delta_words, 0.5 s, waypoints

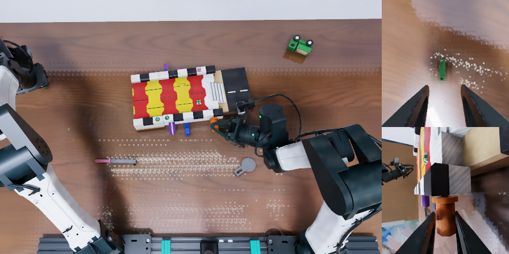R 56 752 282, -85 38 36, 42 91 3, 24. L -500 729 439, -18 87 47, 94 1 34, 41. Camera 794, -2 93 35, 100 2 0

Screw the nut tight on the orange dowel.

R left 1 down 1 near 4 ccw 1 close 10 L right 0 open 1
